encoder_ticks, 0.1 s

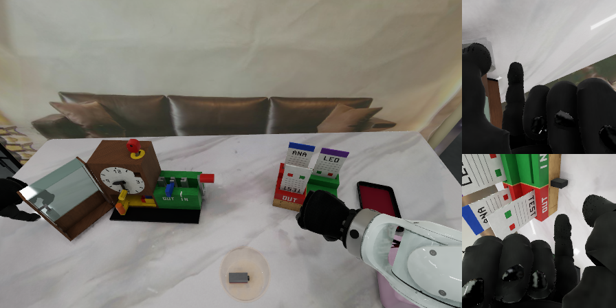R joints 4 -28 -49 -117 -61 24 6, 420 -214 139, 11 -18 -98, -85 -53 0, 21, tips -2 -143 182, 5 -169 176, -8 -135 90, 7 -131 85, 13 -128 73. L joints 50 -35 -26 -32 50 -33 38, 507 517 76, 1 -30 -96, 100 -2 1, 28, tips -26 140 181, -23 173 173, -19 137 89, -7 134 77, 6 123 69. Camera 169 -13 617, 71 0 -70, -1 -100 -1
2097,1732,1489,720,1357,2317,2111,21,-2,-143,182,5,-169,176,-8,-135,90,7,-131,85,13,-128,73,2621,1652,1753,1686,2621,1677,2477,28,-26,140,181,-23,173,173,-19,137,89,-7,134,77,6,123,69

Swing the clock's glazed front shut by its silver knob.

2097,1732,1489,720,1357,2317,2111,24,-2,-143,182,5,-169,176,-8,-135,90,7,-131,85,13,-128,73,2634,1655,1750,1661,2612,1694,2466,31,-25,140,181,-22,173,173,-19,137,89,-7,134,77,6,123,69
